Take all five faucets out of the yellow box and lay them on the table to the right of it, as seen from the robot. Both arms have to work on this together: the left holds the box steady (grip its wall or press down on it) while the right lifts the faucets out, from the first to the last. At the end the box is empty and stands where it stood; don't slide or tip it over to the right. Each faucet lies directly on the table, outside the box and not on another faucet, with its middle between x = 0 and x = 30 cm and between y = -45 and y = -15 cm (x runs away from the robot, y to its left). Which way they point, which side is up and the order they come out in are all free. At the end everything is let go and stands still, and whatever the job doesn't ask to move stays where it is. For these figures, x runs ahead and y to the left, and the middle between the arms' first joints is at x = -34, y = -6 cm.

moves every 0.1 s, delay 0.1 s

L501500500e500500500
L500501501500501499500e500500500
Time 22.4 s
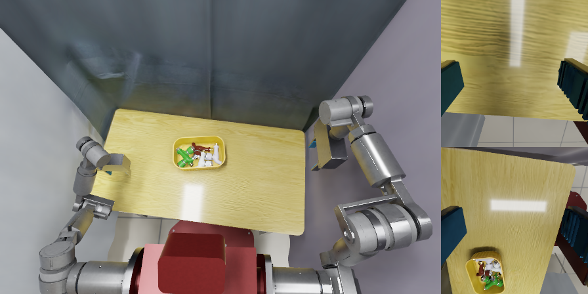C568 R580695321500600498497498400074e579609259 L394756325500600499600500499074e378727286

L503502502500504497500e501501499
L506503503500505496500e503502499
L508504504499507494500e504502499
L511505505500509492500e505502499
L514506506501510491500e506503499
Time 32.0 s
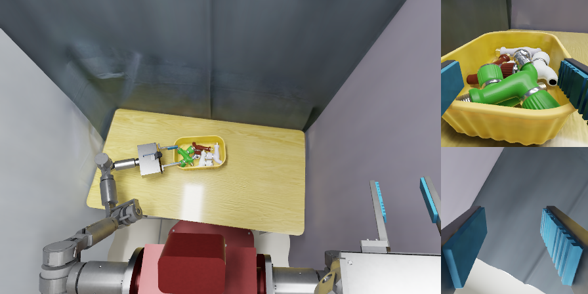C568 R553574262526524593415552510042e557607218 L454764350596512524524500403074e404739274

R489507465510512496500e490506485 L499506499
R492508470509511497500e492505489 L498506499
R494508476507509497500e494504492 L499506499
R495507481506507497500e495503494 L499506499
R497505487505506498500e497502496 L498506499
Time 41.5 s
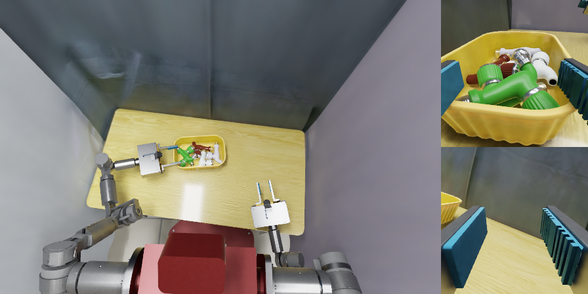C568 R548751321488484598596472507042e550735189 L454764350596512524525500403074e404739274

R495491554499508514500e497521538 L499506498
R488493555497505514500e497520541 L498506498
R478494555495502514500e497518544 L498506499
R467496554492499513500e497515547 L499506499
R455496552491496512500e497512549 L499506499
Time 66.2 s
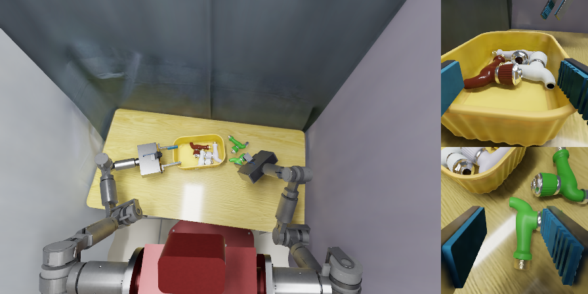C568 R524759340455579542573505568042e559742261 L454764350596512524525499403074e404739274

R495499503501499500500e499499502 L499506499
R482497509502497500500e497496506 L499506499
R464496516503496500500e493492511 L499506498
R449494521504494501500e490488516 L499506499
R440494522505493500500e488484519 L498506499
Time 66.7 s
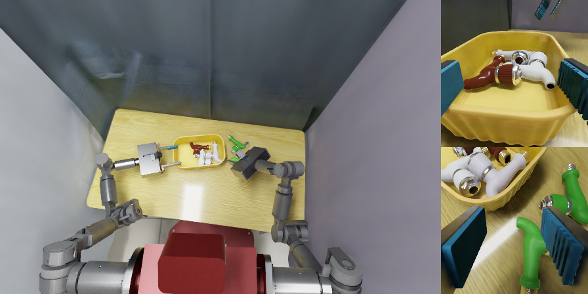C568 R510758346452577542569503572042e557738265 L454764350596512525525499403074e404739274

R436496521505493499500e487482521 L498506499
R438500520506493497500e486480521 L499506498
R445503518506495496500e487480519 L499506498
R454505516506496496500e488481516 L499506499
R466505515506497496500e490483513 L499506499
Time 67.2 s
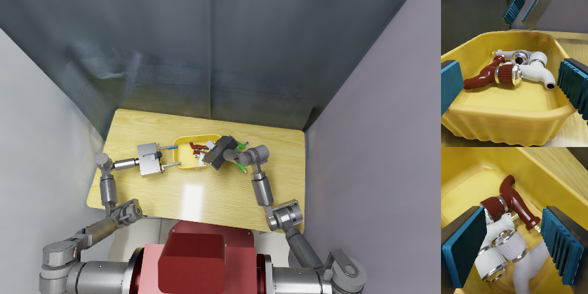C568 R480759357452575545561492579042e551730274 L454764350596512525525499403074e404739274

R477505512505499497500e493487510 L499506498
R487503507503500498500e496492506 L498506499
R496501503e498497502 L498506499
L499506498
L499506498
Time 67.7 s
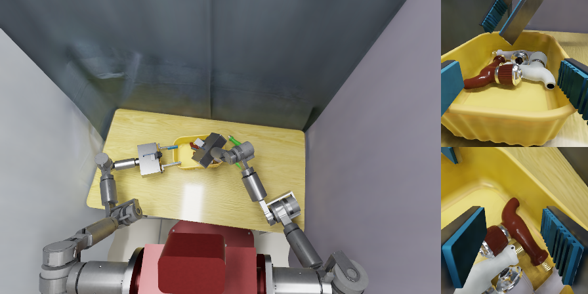C568 R474760360454575548560487579042e548725278 L454764350596512524525499403074e404739274

L499506499
L498506499
L498506499
L499506498
L499506498
L499506499
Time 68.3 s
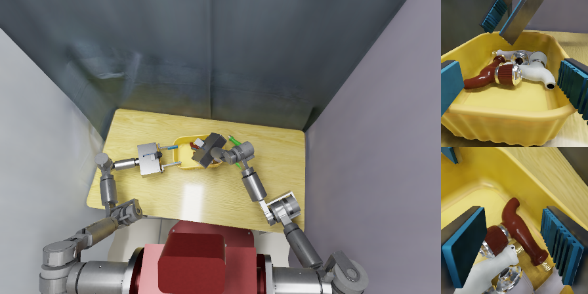C568 R474760360454575548560487579042e548725278 L454764350596512525525500403074e404739274

R497505501 L499506499
R494510503 L498506498
R493511504 L498506498
R493511505 L499506499
R493511504 L499506499
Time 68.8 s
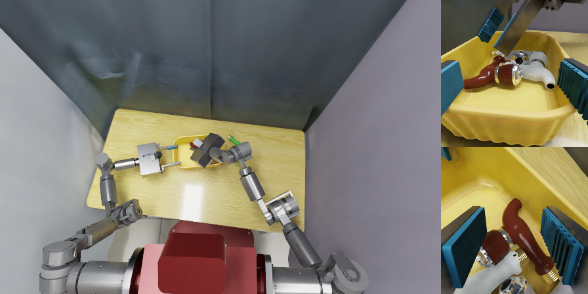C568 R472765362454575548560487579042e547724278 L454764350596512525525499403074e404739274

R494510504500500501500 L499506499
R495511504e502497504 L499506499
R495512504e501496505 L499506498
R496512505 L498506498
R495512505 L498506499
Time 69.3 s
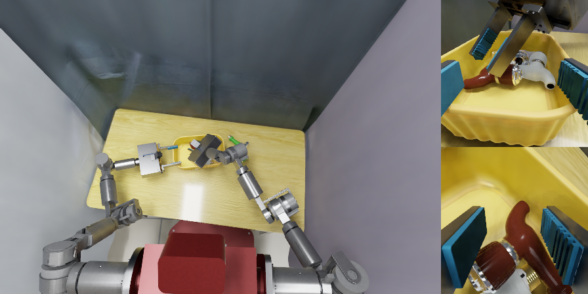C568 R469771365453574548560487579042e546722279 L454764350596512525525499403074e404739274

R495512505 L499506499
R495511505 L499506499
R496509504 L499506499
R496506502 L498506498
R497505502 L498506498
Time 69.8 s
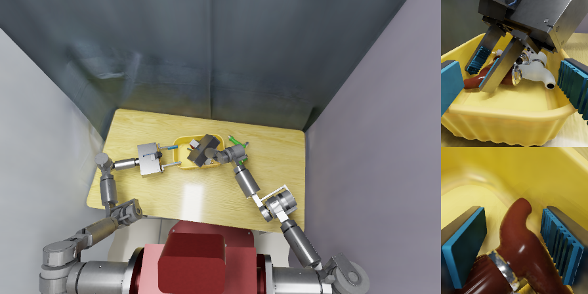C568 R467777367453574548560488579042e544719280 L454764350596512525525499403074e404739274

R499503501 L499506498
L499506499
R500500500500500500460 L499506499
R500500500500500500460 L499506498
R501501500500500500474 L499506498
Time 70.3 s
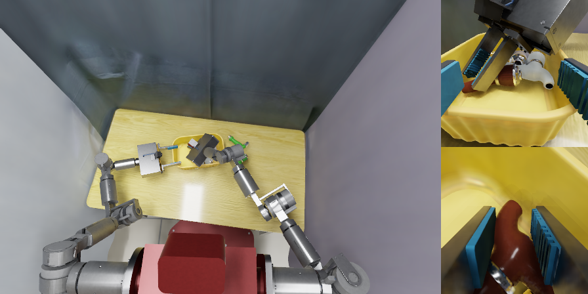C568 R466776367453574549560486579026e543718281 L454764350596512525525499403074e404739274

R500501500500500500474 L498506498
R500500500500500500474 L499506498
R500493500 L499506499
R501486499 L499506499
R501475499 L499506499
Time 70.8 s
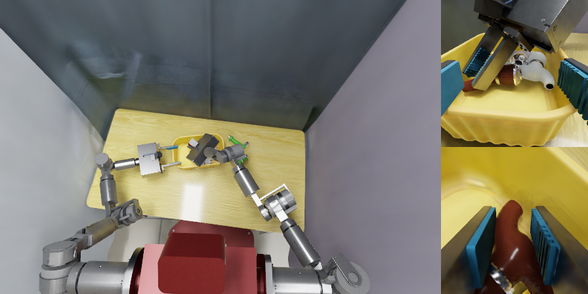C568 R466774367453574548560487579026e544718281 L454764350596512524525499403074e404739274

R501467500 L498506498
R500465500 L498506498
R500464502 L499506499
R511468499 L499506499
R522471495 L499506499
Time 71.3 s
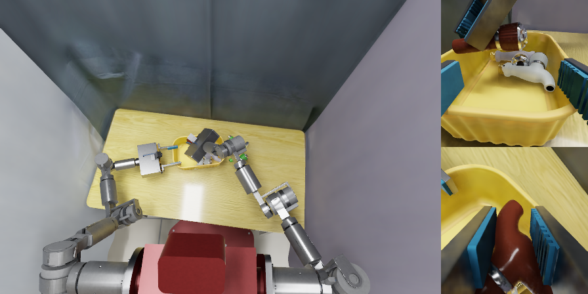C568 R468757366453574548560487579025e545717283 L454764350596512524525499403074e404739274

R516486497 L498506499
R504497500 L498506499
L499506498
L499505499
L498506499
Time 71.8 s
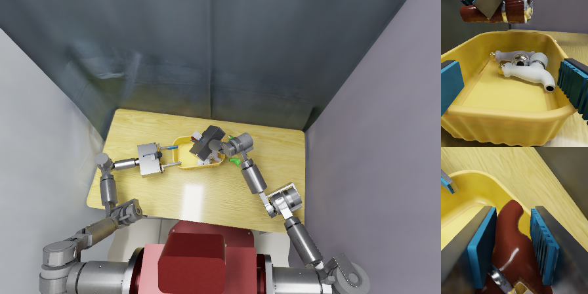C568 R472753365453574548560487579025e548719283 L454764350596512524525499403074e404739274

L498506498
L499506499
L499506499
L499506499
L499506499
R500498500e500501500 L498506499
R501493502502499502490e500503497 L498506499
R503486505504498504490e499507494 L499506498
R509481508505498505490e498509491 L499506498
R519479513506499505490e498510489 L498506499
R531481518507502504490e499512487 L498506499
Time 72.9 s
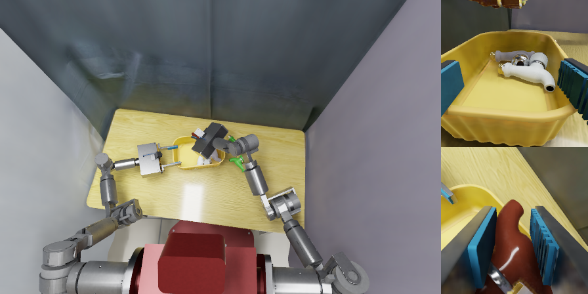C568 R475746368448568551558485580025e548721280 L454764350596512524525499403074e404739274

R545487522507505503490e499513485 L499506499
R560496524506508502490e499514484 L499506499
R573508523505510500490e500514484 L498506499
R581519517502511498490e501513484 L498506498
R584528510500512496490e501511485 L499506498
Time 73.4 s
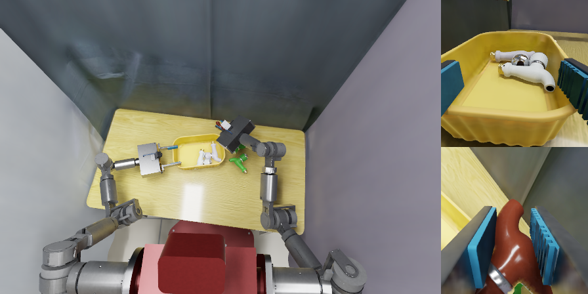C568 R510745380455560566569476568025e547728272 L454764350596512524525499403074e404739274

R580532502499512495490e501510486 L499506499
R569534495497510495490e501509488 L499506499
R553529493496508496490e501506492 L499506499
R532517495498505497490e501503496 L498506499
R512507498e500501498 L498506498
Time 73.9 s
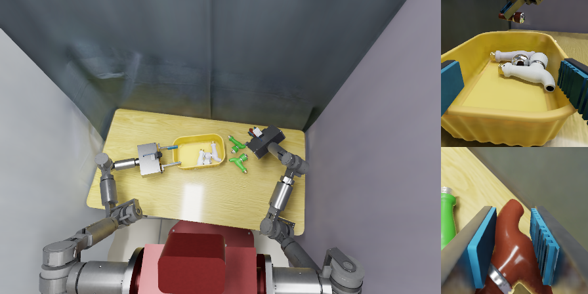C568 R540759378471566569577473558025e547732267 L454764350596512524525499403074e404739274

R502501499 L499506499
R500500500 L499506499
L498506498
L498506499
L499506499
L499506499
L498506499
L499506498
R500506500 L499506498
R500512500 L498506499
R500514499e515511497 L498506499
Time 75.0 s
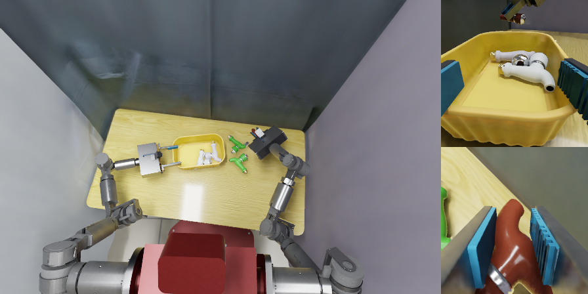C568 R542761378472566570577472557025e548733266 L454764350596512524525499403074e404739274

R500514499e519513497 L499506499
R501515500 L499506499
R501511500 L499506498
R500511500499499501490 L498506498
R500513500e517509498 L498506499
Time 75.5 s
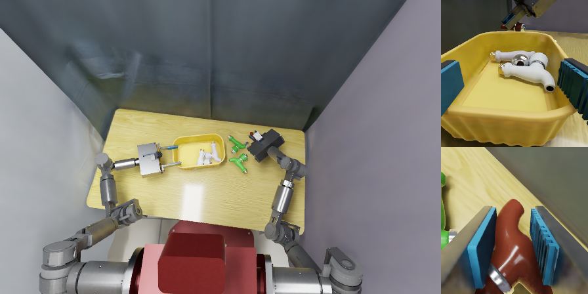C568 R541768377471566569577473558025e553737264 L454764350596512524525499403074e404739274

R500514500e519510496 L499506499
R502515500 L499506499
R501515500 L499505499
R500511499 L499505499
R500507499e510505498 L498506499
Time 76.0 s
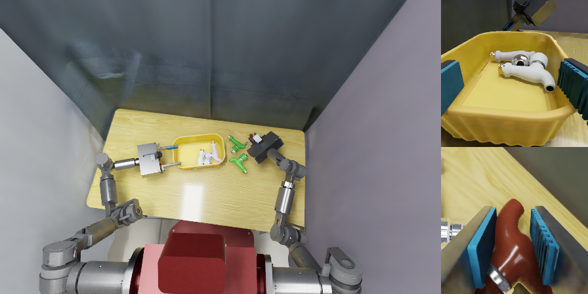C568 R542774378471566569577473558025e558740263 L454764350596513524525499403074e404739274

R500505500e512505499 L498506498
R501504500500500499517 L499506498
R500501500500500500517 L499506499
R500501500500500500511 L498506499
L499506498
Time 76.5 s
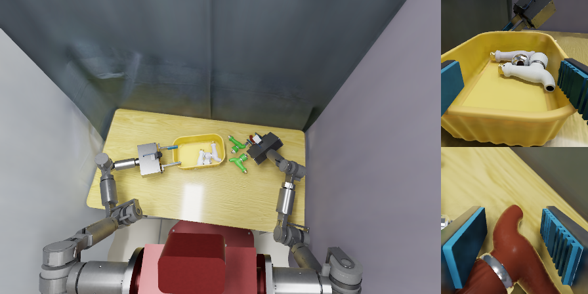C568 R541776378471566570577473558042e560741262 L454764350596512524525499403074e404739274

L499506499
L498506499
R500476500 L499505499
R501452500 L499506499
R486451497495506502500 L498506499
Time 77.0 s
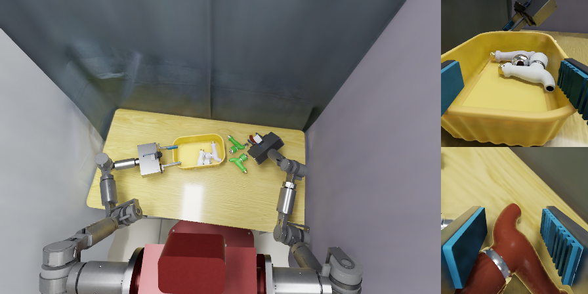C568 R542767377471566569577473558042e559740264 L454764350596513524525499403074e404739274

R469462491490512504500 L498506498
R477479494494507502500e489489511 L499506498
R492494498e505499505 L499506499
R502501500 L499506499
L499506499
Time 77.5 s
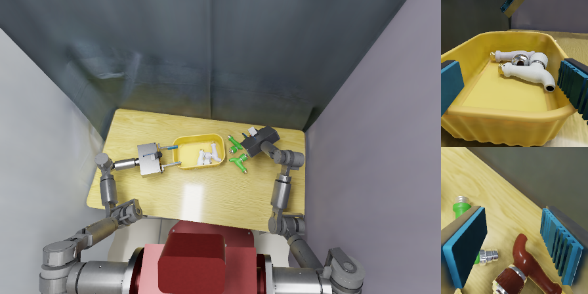C568 R534757376476571566583480551042e555735269 L454764350596512524525499403074e404739274

L498506499
L498506498
L499505498
L499506499
L499506499
L498506499
L498506499
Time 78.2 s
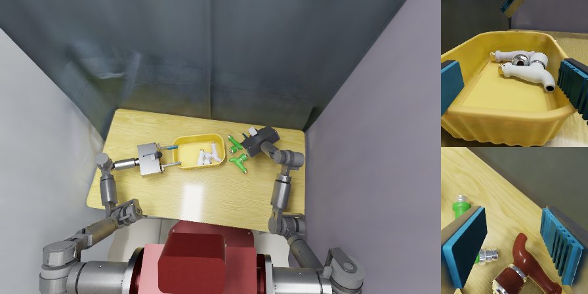C568 R534757376476571566583480552042e555735270 L454764350596512524525499403074e404739274

R498499500e500499501 L499506499
R489499500498500502500e498497503 L499506498
R478499499496501504500e496494506 L498506498
R469498498495501505500e494492508 L498506499
R463498496494502505500e493490509 L499506499
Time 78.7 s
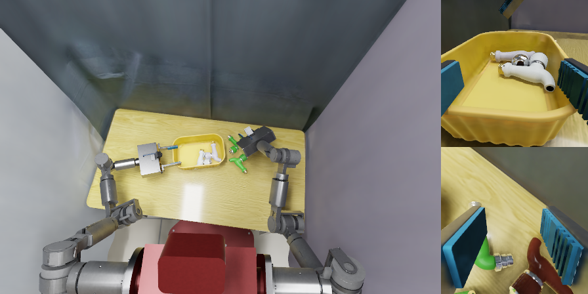C568 R526757375473573563585488551042e553732272 L454764350596512524525499403074e404739274

R459498494493503505500e492488511 L499506499
R457499492492503505500e491485512 L499506499
R458501491491504504500e490483513 L499506498
R462502490491506503500e490482513 L498506498
R467502489491508501500e490482512 L498506499
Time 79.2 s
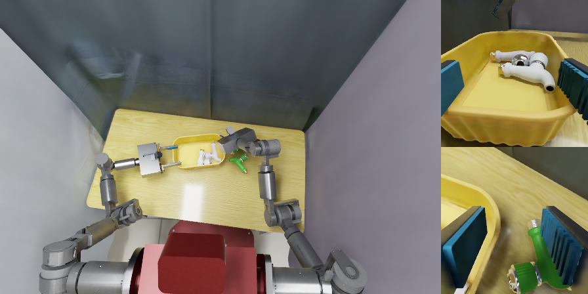C568 R506758372470579554589502545042e550726277 L454764350596512524525499403074e404739274

R473504488491509500500e490481511 L499506499
R479504490493509499500e490482510 L499506499
R486505491494510498500e491483508 L498506499
R491504493495510497500e492484507 L498505499
R495503495496509497500e493485506 L499505498
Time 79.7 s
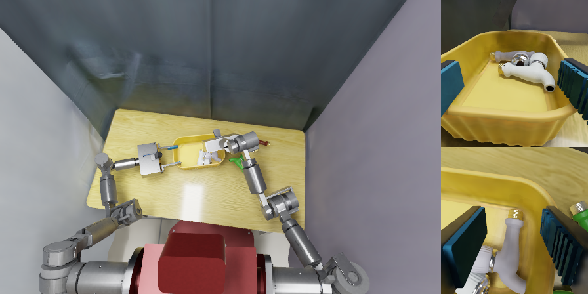C568 R494761366481587546596508526042e545717282 L454764350596512524525499403074e404739274

R498503497497508497500e494488505 L499506498
R500502498498506498500e496492503 L498506499
R501500499500504499500e498496501 L499506499
Re500499500 L499506498
L498506499
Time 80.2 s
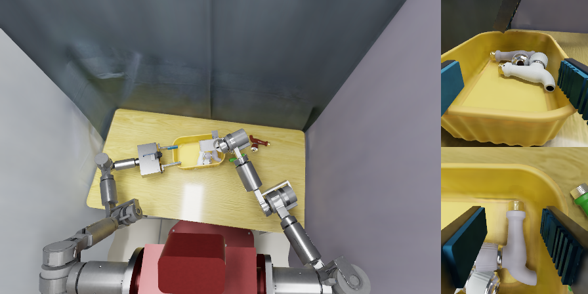C568 R494762365488589545599505516042e543713284 L454764350596513524525499403074e404739274

L499506499
L499506499
L498506499
L498506498
L499506498
L499506499
L499506499
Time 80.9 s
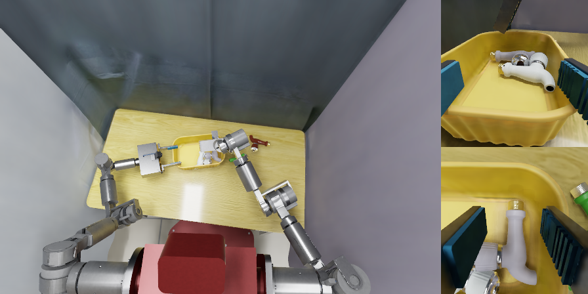C568 R494762365488589545599505516042e543713284 L454764350596512524525499403074e404739274

L498506499
R499506501 L498505499
R499512500 L499505498
R500514500500499500500 L499505498
R500515500 L499504499
R499514500 L499504499
R500513500 L499505499
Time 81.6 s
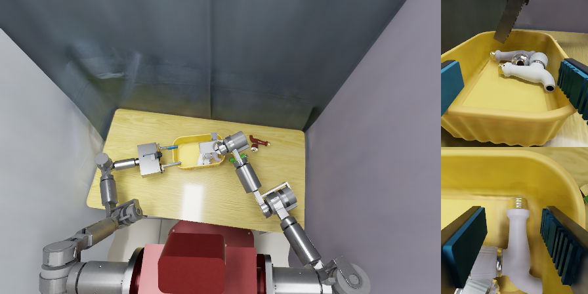C568 R493768365487588545598506517042e543715283 L454764350596513525525499403074e404740274

R500514500 L498505499
R500514500 L498505499e494503496
R500514500 L499505499e494504495
R500514500 L499505498
R500511500 L499505498
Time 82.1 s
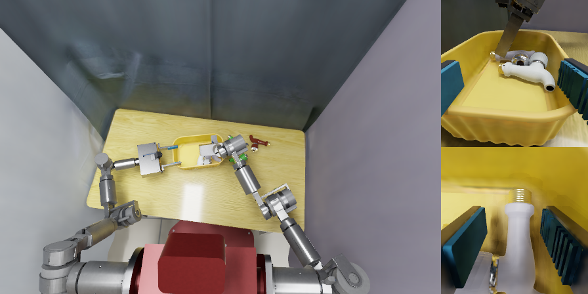C568 R493774365487588545598506517042e543716282 L454764350596513524525499403074e403740273

R500507500 L499505499
R500505500 L499505499
R500502500 L499505499
L498505499
R500500500500500500460 L498505499
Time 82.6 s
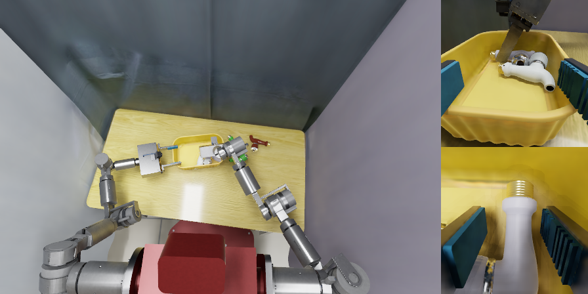C568 R493777365487588545598506517042e543717281 L454764350596513524525499403074e403740273

R500500500500500500460 L499505498
R500501500500500500477 L499505498
R500500500500499500478 L499505499
R500500500500500499478 L499505499
R500495499 L499505499
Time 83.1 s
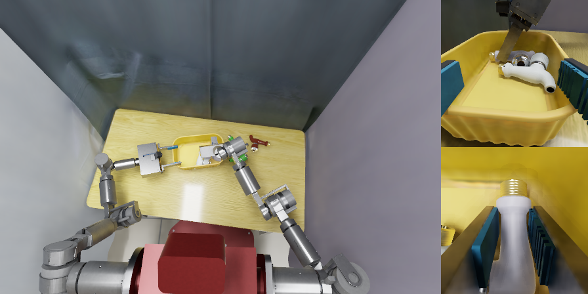C568 R493778365487588545598506517022e543717281 L454764350596513525525499403074e402740273

R500488498 L499505499
R501491498e505501503 L498505499e494503496
R500492498e505501503 L498505499e494503496
R500489497 L499505498
R500487496 L499505499
